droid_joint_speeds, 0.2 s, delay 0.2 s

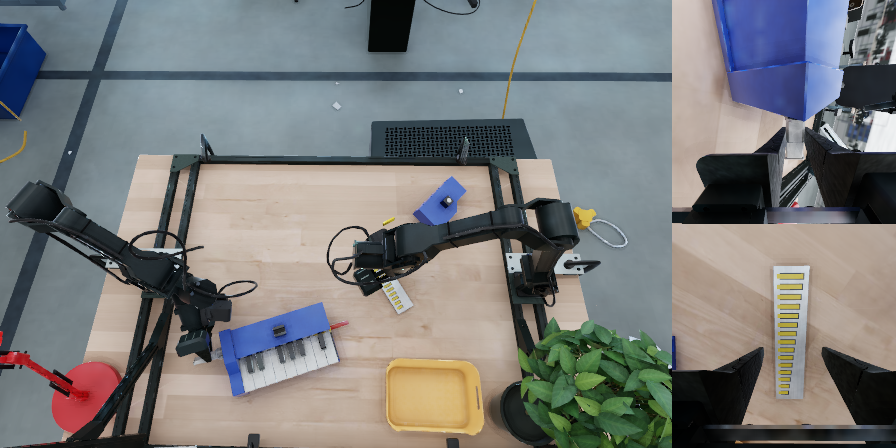R joints 0 108 72 -50 7 59, 21 -111 47, 13 8 -99, 50 -86 0, 67. L joints -24 56 9 -3 35 -55, -180 308 50, -73 -24 -63, -60 -20 77, 20. Camera -293 -2 1013, 42 2 -91, 1 -100 -2

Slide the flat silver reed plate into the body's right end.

[0.26, -0.09, -0.29, 0.32, 0.46, 0.23, 0.02, 0.00, 0.00, 0.00, 0.00, 0.00, 0.00, 0.91]
